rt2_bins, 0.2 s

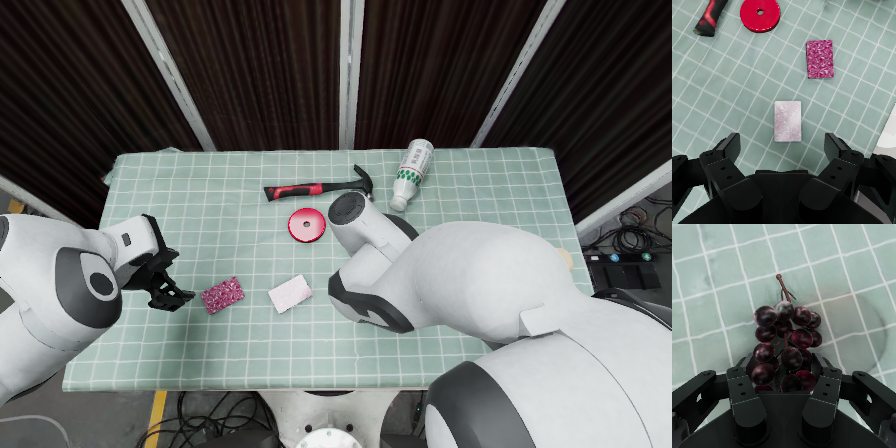R 454 -143 18, -8 -34 -94, -97 23 0, 56. L 395 279 182, 17 -30 -94, -86 -51 0, 85. Camera 192 -24 895, 41 1 -91, 3 -100 0

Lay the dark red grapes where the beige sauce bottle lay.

0 128 129 128 128 128 128 20 128 128 128 128 128 128 1
